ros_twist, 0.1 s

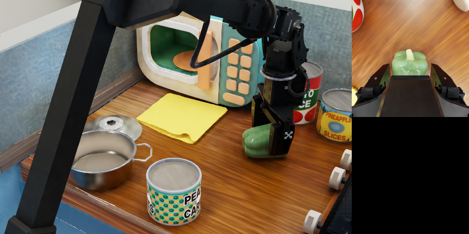R 403 -31 31, 2 1 -100, -68 -73 -2, 56. Camera -135 -243 402, 70 49 -52, 57 -82 0

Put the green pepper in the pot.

twist: {linear: {x: 0.000, y: 0.000, z: 0.000}, angular: {x: -0.01, y: -0.03, z: -0.01}}
gripper: {position: 0.053}
